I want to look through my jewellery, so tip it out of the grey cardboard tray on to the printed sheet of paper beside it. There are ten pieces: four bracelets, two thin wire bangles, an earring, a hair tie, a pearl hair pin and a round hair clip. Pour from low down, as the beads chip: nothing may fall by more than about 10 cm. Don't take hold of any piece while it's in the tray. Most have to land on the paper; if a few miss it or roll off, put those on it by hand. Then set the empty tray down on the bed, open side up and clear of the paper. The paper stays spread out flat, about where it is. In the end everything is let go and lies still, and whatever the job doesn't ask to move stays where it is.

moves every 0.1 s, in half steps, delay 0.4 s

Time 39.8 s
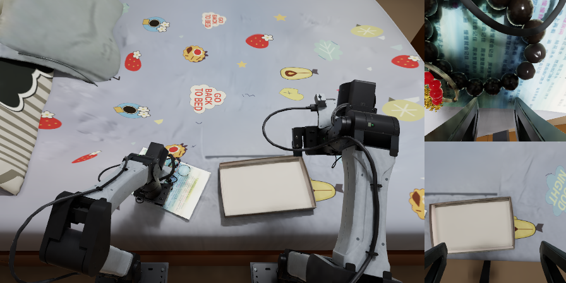C556 R566640346499588548600499503098 L454709331497600501596503474039

L500502496
L500502496
L500502496
hold
hold
hold
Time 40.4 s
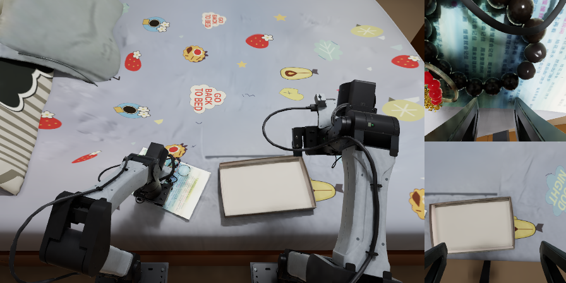C556 R566640346499588548600499503098 L454710331497600500596503474039

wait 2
L499504498500500504500
L499506498501500506500
L499508498502498508500
L497508499501498509500
L499508503501494506500
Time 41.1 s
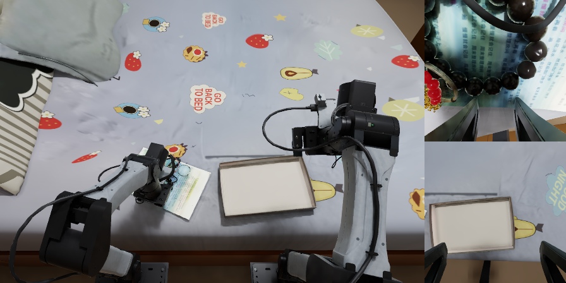C556 R566640346499588548600499503098 L454710331497600500596503474039

L501506506500492504500
L503506510499488503500
L506506515498484501500
L508504521498482501500
L509504525499482498500
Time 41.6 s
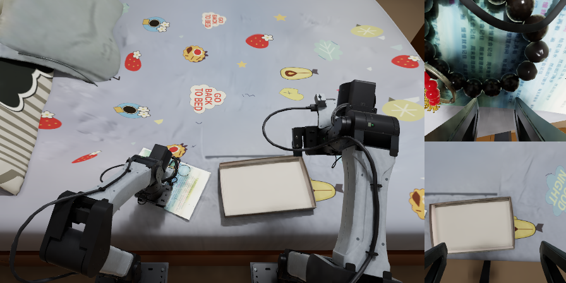C556 R566640346499588548600499503098 L454710331493600502596508474039

L509504525502484499500
L510504526503486498500
L509504525503488498500
L509504525503492498500
L509504525503494498500
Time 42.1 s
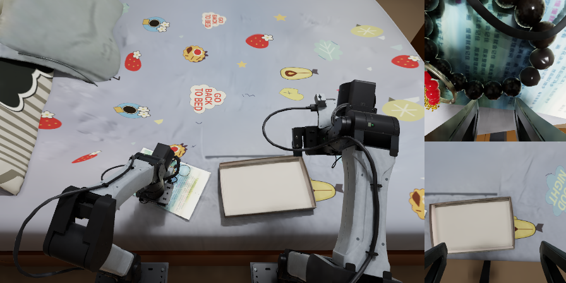C556 R566640346499588548600499503098 L454710331490600499598509480039

L509504525503494498500
L508504523503494498500
L508504523505494497500
L508504523505494497500
L508504523503496498500
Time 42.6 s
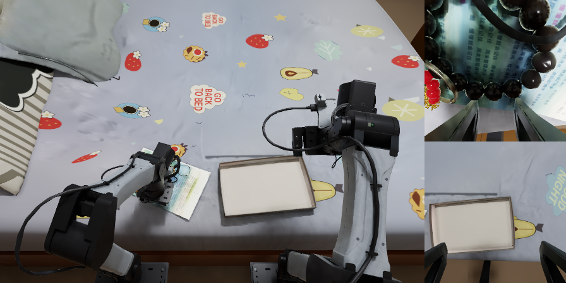C556 R566640346499588548600499503098 L454710331490599498598510483039

L508504523505496497500
L508504523505496497500
L508504523503496498500
L508504523503496498500
L508504523505496497500
L508502523505496497500
L508502523503496498500
L508500523503496498500
L508498523505496497500
L509498525505496497500
L509496525505496497500
L509494525505496497500
L509492525505496497500
L508480523505496497500
L508470521505496497500
L505430520505496497500
L504392519507498496500
L504372530527506487500
L502366536547516478500
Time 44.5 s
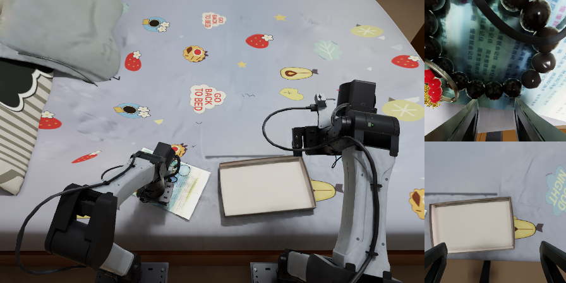C556 R566640346499588548600499503098 L454710332490599498598510484039

L497368527554526474500
L491370521553532472500
L490372519551536473500
L490374515552540475500
L494384513549540477500
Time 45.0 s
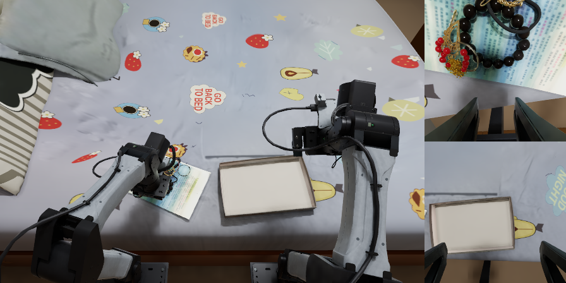C556 R566640346499588548600499503098 L454693332495600507598507482039

L496392509545540479500
L502412508537534484500
L506426506530530488500
L508442507523522492500
L507452508518514494500
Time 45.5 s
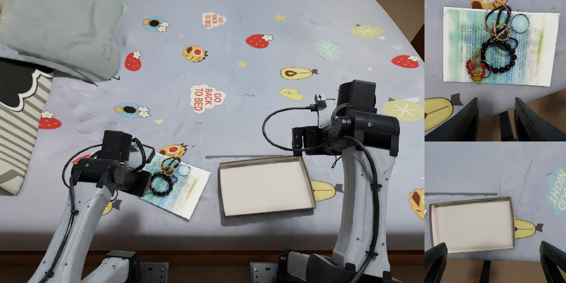C556 R566640346499588548600499503098 L449672333513592536595499467039

L506460506514508496500
L503462505514506496500
L501462506512504497500
L501464506512502497500
L501472506511502498500
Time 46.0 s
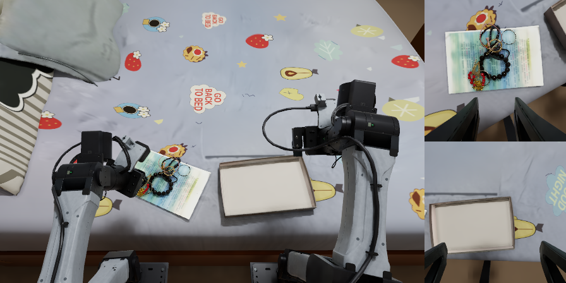C556 R566640346499588548600499503098 L449666333524587543590497456039

L499484503506500499500
L499492503
hold
hold
hold
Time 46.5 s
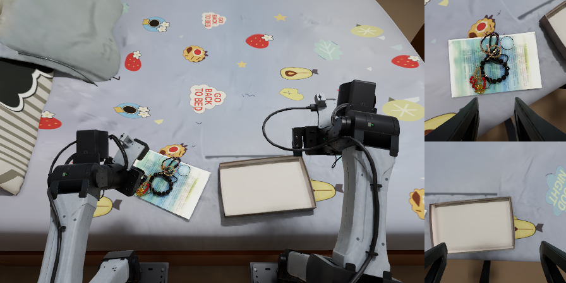C556 R566640346499588548600499503098 L449662334525585547589499454039

hold
hold
hold
hold
hold
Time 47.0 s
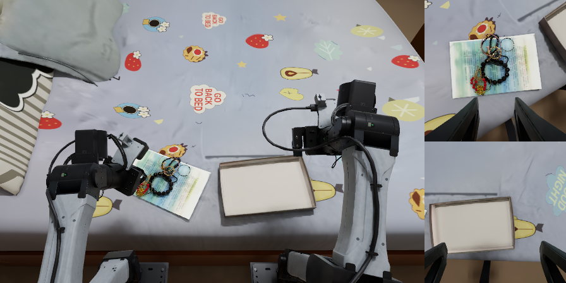C556 R566640346499588548600499503098 L449662334526584547589499454039

hold
hold
hold
hold
hold
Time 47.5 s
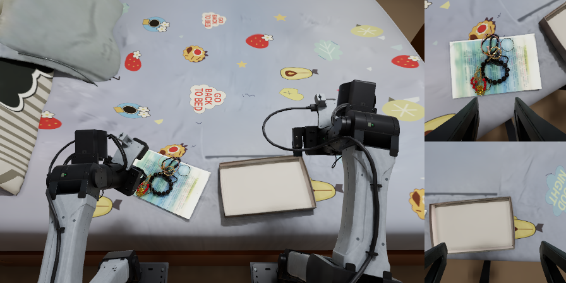C556 R566640346499588548600499503098 L449662334526584547589499454039

done
